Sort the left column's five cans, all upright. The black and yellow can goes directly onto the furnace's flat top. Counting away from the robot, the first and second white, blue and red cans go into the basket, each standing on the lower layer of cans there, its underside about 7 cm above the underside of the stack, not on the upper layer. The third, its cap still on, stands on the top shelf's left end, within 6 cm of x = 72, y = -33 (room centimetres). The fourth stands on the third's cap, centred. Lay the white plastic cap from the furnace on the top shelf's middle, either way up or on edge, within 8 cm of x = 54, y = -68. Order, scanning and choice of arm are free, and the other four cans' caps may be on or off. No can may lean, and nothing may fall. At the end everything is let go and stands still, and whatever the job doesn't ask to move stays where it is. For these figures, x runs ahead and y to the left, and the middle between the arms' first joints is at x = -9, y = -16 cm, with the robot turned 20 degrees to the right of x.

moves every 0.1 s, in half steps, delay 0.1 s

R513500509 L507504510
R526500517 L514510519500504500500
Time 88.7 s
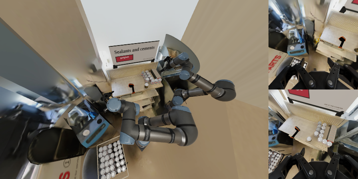C554 R585668440469587538577500564087 L445668320469588537575498566088

R550500535 L536522548498508501500
R569500548 L555534571498514499500
R567500548 L582550604496520499500
R561498542 L603564632496524499500
R540498529 L618574652496528499500
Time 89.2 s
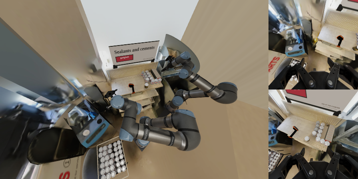C554 R594668446469587538577500564087 L453672330472588538579499561088

R525498520 L630580663496530499500
R514498510 L634584670496532499500
R506498506 L639586673494532500500
R503498503 L639586673494532500500
L641586674494532500500
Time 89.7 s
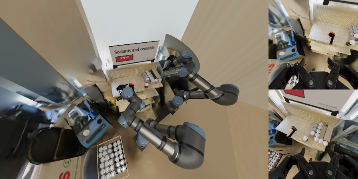C554 R597668448469587538577500564087 L472684355478589539588500548088

L641586674494532500500
L641586674494532500500
L641586674496532499500
L642584676496532499500
L642584676496532499500
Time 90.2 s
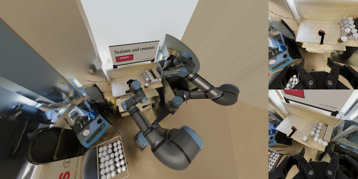C554 R597668448469587538577500563087 L492697382485591539595501532088

L642584676495532497500
L640586677493534498500
L639586675494534500500
L639586675494534500500
L639586675494532500500
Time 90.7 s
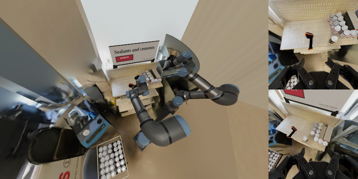C554 R597668448469587538577500563087 L513710408493592538599501515088

L639588675496534499500
L639590675494536500500
L636594672493538498500
L636596670493542498500
L625594654493536498500
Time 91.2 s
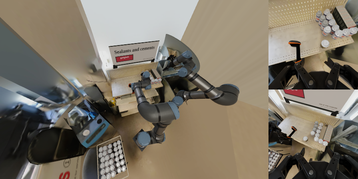C554 R597668448469587538577500563087 L533723434500593536600501497088

L614594641496528499500
L593588614498518499500
L577582594498510501500
L555568565
L537554545
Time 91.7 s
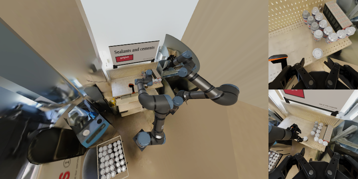C554 R597668448469587538577500563087 L548736453505594534599500485088

L521538527
L511524515
L507512508
L504506505
L503502503
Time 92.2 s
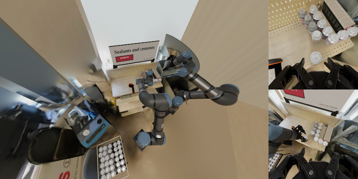C554 R597668448469587538577500563087 L551741456505594533599500485088

hold
hold
hold
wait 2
L499510498500500500485
L501520496500500500485
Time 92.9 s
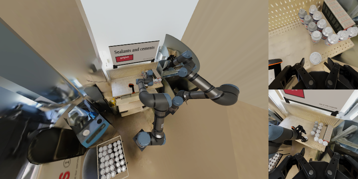C554 R597668448469587538577500563087 L551741456505594534599500485088

L503538495500500500472
L504554493499500498472
L502562493499500498481
L503568495499500498487
L501560496500500500495
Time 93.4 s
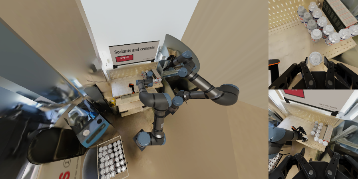C554 R597668448469587538577500563087 L551747456505594534599500485060

L499550496
L499536498
L499522498
L499514498500500500466
L499508498500500500466
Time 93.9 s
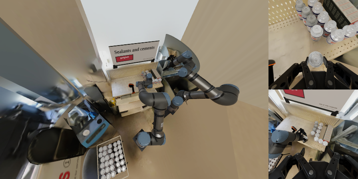C554 R597668448469587538577500563087 L551753456505594534599500485060

L499504498500500500466
hold
L499502498498500501478
L499502498498500499485
L499502498498500499485
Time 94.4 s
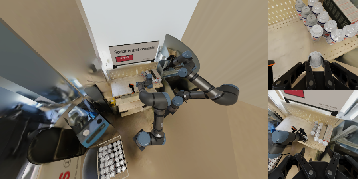C554 R597668448469587538577500563087 L551753456505594534599500485041

L499502498498500501485
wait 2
L499488498
L499474498500498500490
L491434492500492500490
L484394490500486500490
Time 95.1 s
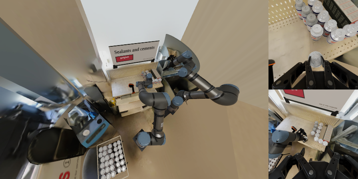C554 R597668448469587538577500563087 L551752455505594533599500485041

L449358472502480499490
L416338451500476500490
L375348426500470500490
L343366406500464500490
L322394389500462500490
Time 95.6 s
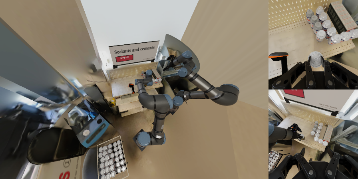C554 R597668448469587538577500563087 L540731449501594534600500497041

L307418381500462500490
L298440374500464500490
L293458371500466500490
L291470370500468500490
L291476370500470500490
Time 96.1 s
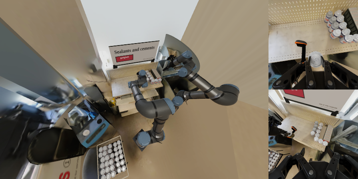C554 R597668448469587538577500563087 L510721431494594533599500516041

L291484370502470499490
L290490368502470499490
L290498368502472499490
L290506368500472500490
L291518370500472500490
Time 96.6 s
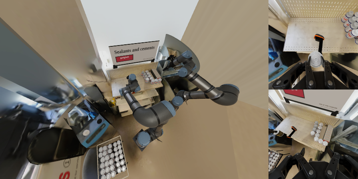C554 R597668448469587538577500563087 L479720411490594532595500531041

L291528370500472500490
L293540371500472500490
L293548371500472500490
L296558372500470500490
L298566374502470499490
